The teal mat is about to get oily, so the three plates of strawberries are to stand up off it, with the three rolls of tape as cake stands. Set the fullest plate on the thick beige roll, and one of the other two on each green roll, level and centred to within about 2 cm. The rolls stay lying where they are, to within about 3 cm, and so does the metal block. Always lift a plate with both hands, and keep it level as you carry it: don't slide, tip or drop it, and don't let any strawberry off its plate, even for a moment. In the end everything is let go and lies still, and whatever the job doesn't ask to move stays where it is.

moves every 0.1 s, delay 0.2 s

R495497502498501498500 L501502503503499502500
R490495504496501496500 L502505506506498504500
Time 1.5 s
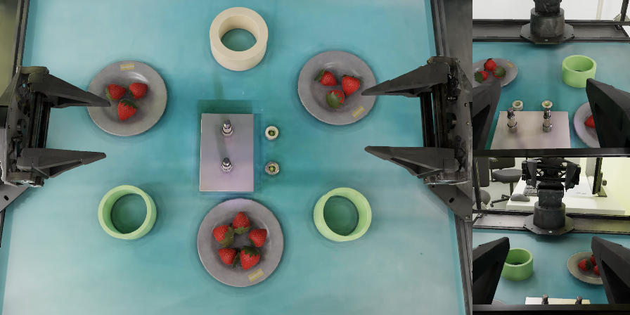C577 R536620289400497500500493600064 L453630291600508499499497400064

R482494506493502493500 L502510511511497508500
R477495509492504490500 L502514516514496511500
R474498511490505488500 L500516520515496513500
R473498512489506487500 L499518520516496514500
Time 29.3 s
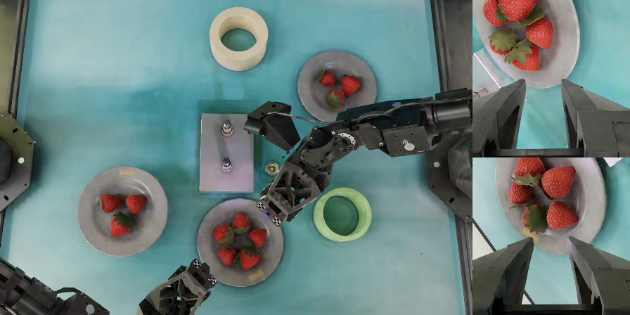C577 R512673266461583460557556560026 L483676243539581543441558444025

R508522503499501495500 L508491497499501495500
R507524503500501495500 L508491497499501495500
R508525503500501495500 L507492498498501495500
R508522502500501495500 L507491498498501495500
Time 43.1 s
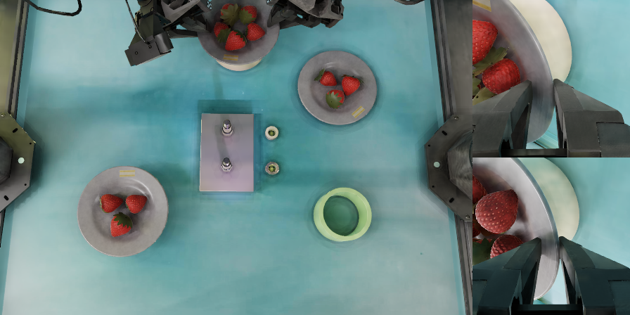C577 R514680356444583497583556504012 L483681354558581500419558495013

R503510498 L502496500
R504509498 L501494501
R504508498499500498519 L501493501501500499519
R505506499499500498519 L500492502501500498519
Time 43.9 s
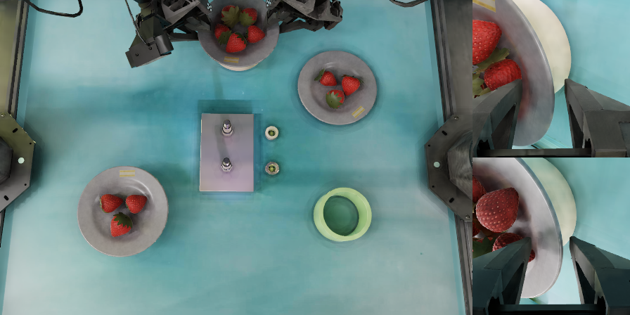C577 R515681356445583497583556506029 L483682354559581499419559494031

R506499502 L497491504503499499500
R505500502 L498490505
R505500502 L498491504
R505500502 L499491504
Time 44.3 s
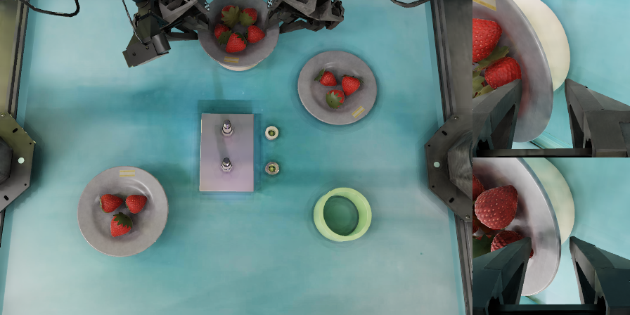C577 R515681355445583498583555507029 L482681354559581499419559494031

R505500502 L499491503
R505500502 L499491504
R505500502 L499491503
R505500502 L499491503
R505500502 L499491502
R505500502 L499491503
R505500502 L500490504
R505500502 L499494503
R505501502 L499496503
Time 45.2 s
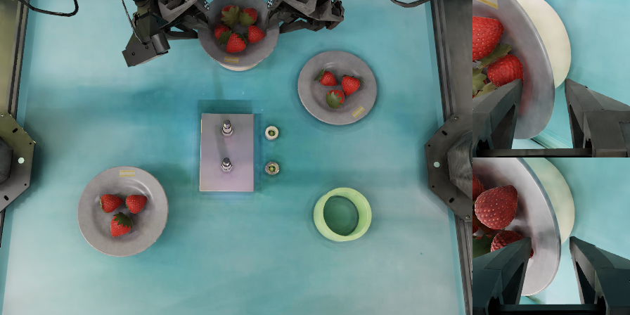C577 R515681355445583498583555507029 L482680354560580500420559495031

R505500502 L499497502
R504500502 L499496503
R504499502 L499497502
R503500501 L499497502
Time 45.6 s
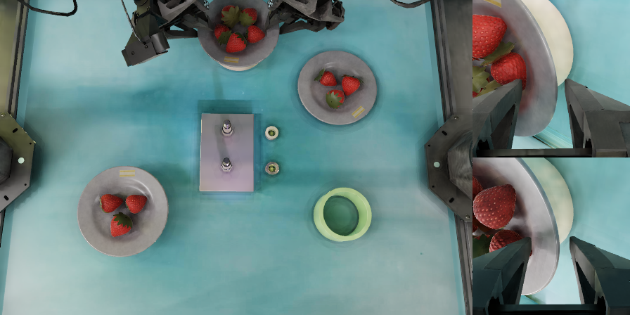C577 R515681355445584498583555506029 L482679354560580500420560495031

R502500501 L499497502
R502500501 L499497502
L499497502
R502501501 L499497502
R502501501 L499497502
L499497502
L499497503
L499497503
L499498502
hold
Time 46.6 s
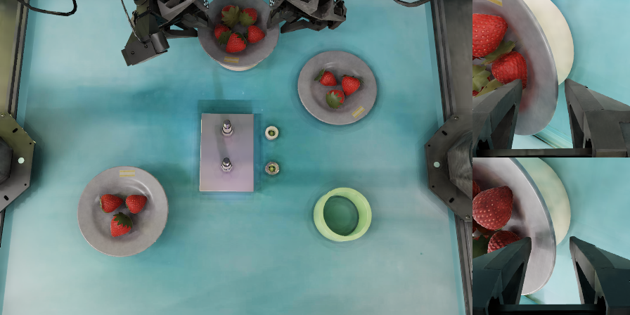C577 R516681356445584498583555505029 L482679354560580501420560495031

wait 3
R501496500 L498497500
R503493499 L498492499
R507484495499500501500 L499485498
R510480490 L502480496500501500500
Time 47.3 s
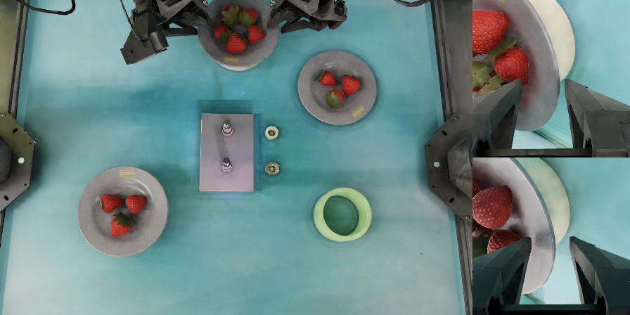C577 R516680356445584498583555505029 L482678355560580501420560495031

R515478483499499500500 L511477488
R519479476 L521476480
R515487481 L522482479502503500500
R518493480 L526489476501503501500
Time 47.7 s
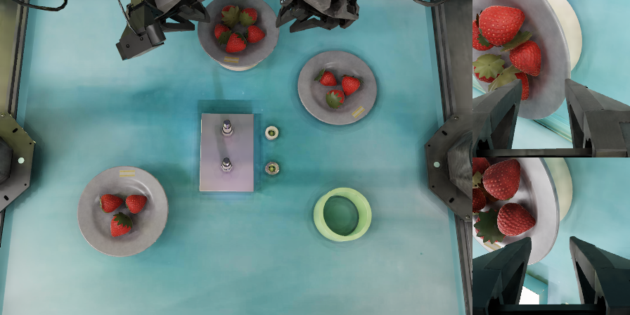C577 R521673351445583497583555505029 L482672354559580502420559493031

R523498477499498499500 L529494474
R525498476 L531496473501501502500
R528501479 L536499472501501503500
R530503480499498500500 L539501474501501503500
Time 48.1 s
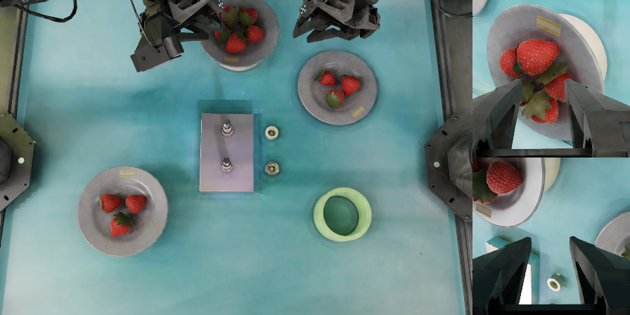C577 R528669344445583496583555505029 L489668346558581501419558493031

R531505481 L538502477501501503500
R533504484499499499495 L539501479501501503494
R535505486499498499495 L541501481501501503494
R534505488 L541501482501501502500
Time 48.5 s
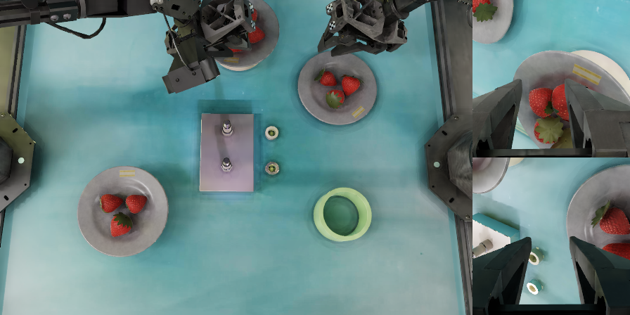C577 R539669337445583495583555506028 L501668338555584502417555492030

R535507490 L542502485501501502500
R537508492498499499500 L544502487
R536509493 L543503489501501501500
R532513495497499500500 L538507491
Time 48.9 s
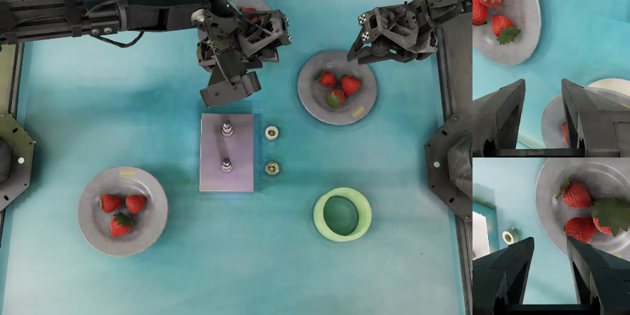C577 R551669333445583495583555508025 L514669333552585503415552491026

R527516496497499500500 L533510493
R522517497497500499500 L528510495500501500500
R517515498497500499500 L523507496
R512512498497499500500 L518505495
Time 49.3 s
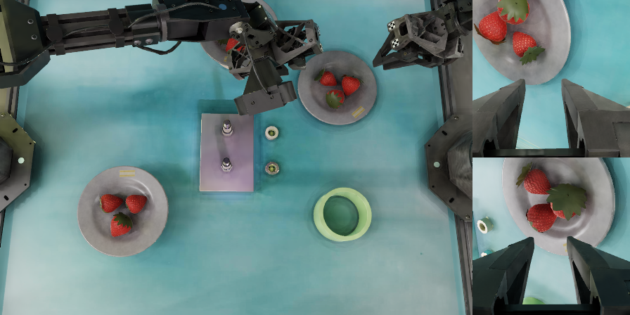C577 R563672332445583494583555509025 L525672331550586503414551491026

R506512498497499500500 L513505494
R502513497496500500500 L508506494
R500513497497500499500 L506506494
R500513498 L505506494
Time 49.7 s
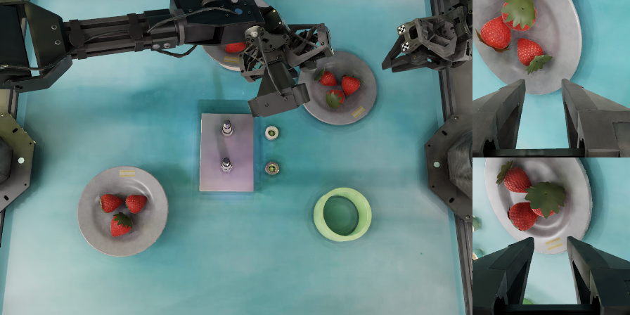C577 R567675332445583494583555509025 L529675331550587503414550490026

R500513498 L503509494
R500513497497499500500 L503511493500501501500
R499510497497499500500 L503509493
R499508497497500500500 L503506494
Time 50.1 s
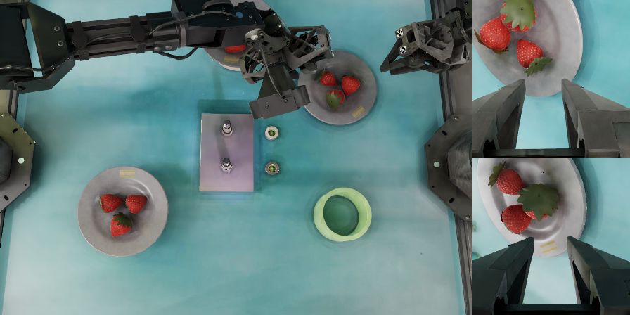C577 R567677332445583494583555509025 L530677331551586503414551490026

R500507498 L503502494
R500506498 L503501494
R500506498 L503501494
R500506498497499500500 L503501494
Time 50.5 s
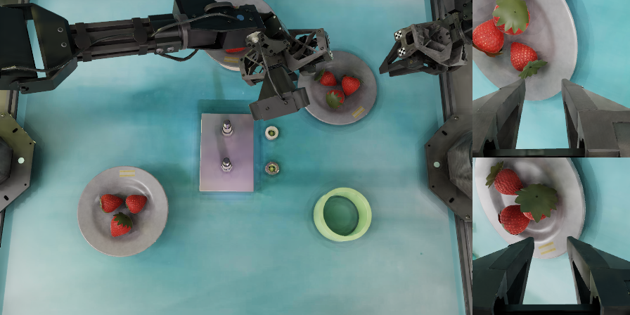C577 R567678332445583494583555509025 L529678331550587503414550490026

R500506498497500500500 L503501494
R500506498497500499500 L503501495
R499506498 L502500497
R499505497497499499500
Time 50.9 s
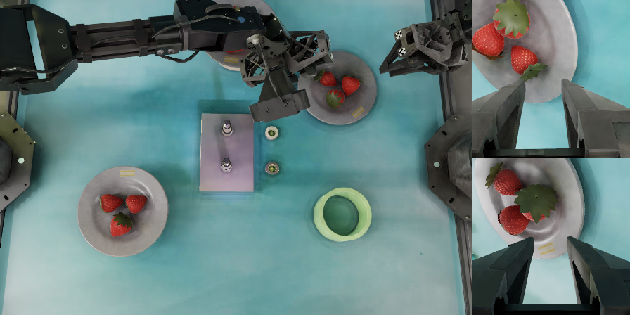C577 R567678332445583494583555509025 L530679330550587503414550491026

R499505497497499500500
R499505498
R499505498
R499505498
R499518497 L501511501
R498531496497499500500 L500523502
R498537496496500500500 L499530502501500501500
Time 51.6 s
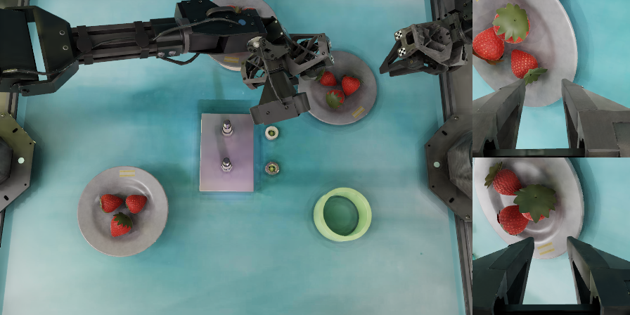C577 R567679332445583494583556509025 L530679330550587503414550491026

R499535495496501499500 L498529501
R499527495497500499500 L498521500
R498521494497500499500 L501516501
R495519493497500500500 L505513501500501500500
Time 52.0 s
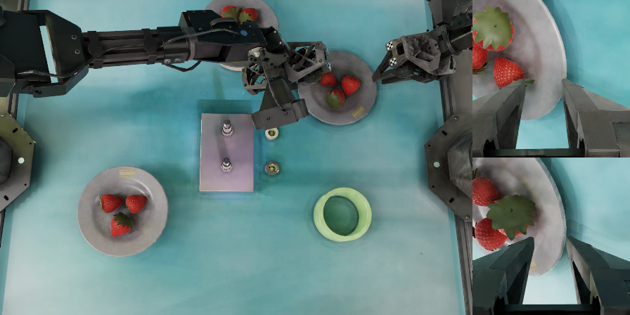C577 R567688332445583494583556509025 L531687330550586504414550490026

R492516493497499499500 L508508501
R491512493497499499500 L510502502
R493509493497499499500 L507499501
R495508494497499499500 L505499500
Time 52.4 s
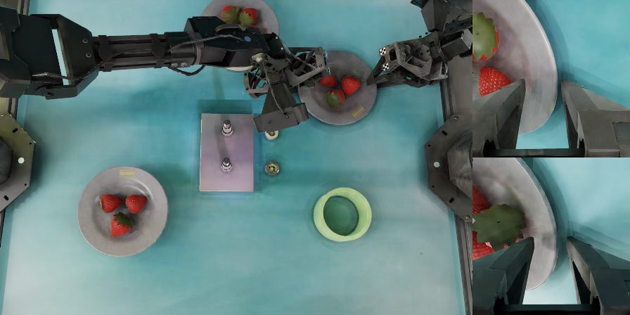C577 R565693332445583494583556508025 L532692331549587504414550490026

R496507496 L505499500
R497507496 L504498499
R498506496 L503498499
R500508496498499500475 L500501499500501499474
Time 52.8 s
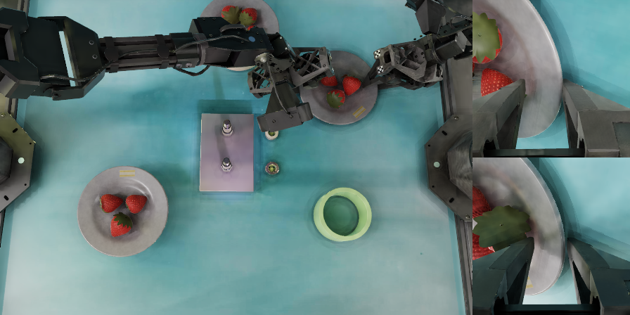C577 R564694331445583494583555508025 L534693331550587503414550490026

R501509496498499499475 L498504499500501500474
R498508493497498500487 L499502499500500499487
R499509492496498500487 L498504498500500499488
R499509492496499500487 L498503498500500499488
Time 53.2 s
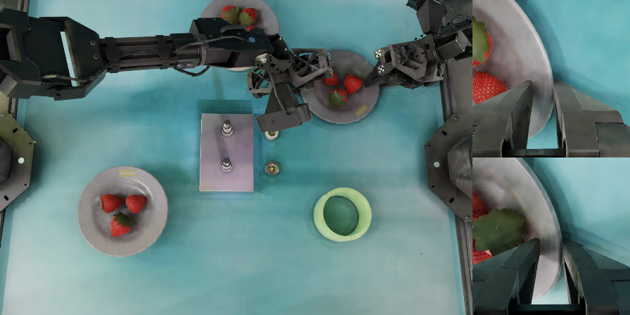C577 R564694332445583495583555508014 L533694331549587503413549491013

R499508492496499499490 L498503499499500500488
R498508492496498499490 L498503499
R498508492496498499490 L499503498
R498508492496499499490 L499503498
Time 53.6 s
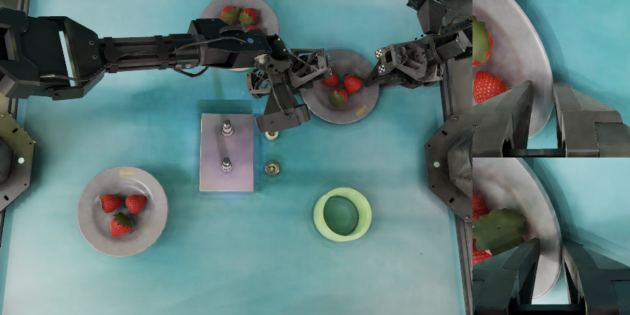C577 R564695332444583495583556508014 L533694331550587504414550491012

R498508492496499499490 L499503498
R498508492496499499490 L498503498
R498508492496499499490 L498503499
R498508492496498499490 L499503498
R498508492496498499490 L498503498
R498509491496499499490 L499503498
R498508492496499499490 L499503498
R499508491496498499490 L499503498
R499500495497498499490 L502488500500500499490
R500492500498499500490 L506473502500500498490
R498480500 L504460501
R495470502501498500490 L503450499501500497490
R489460492 L495444489501500497490
R485456482 L490441479
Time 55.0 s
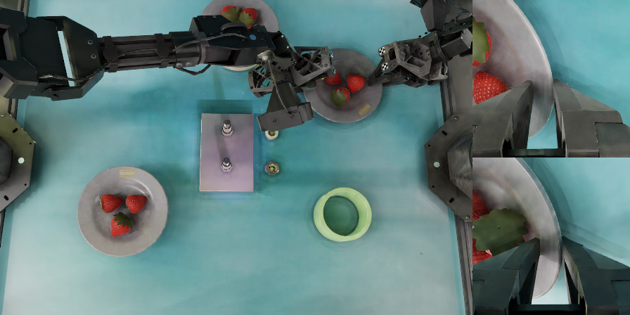C577 R565690331445583494583556507014 L533690330549587503413549491012

R484464471500497500490 L487449469499498498490
R485475466499496499490 L488459465
R486484466498496499490 L489467466
R487490463498495499490 L490474463500498498490
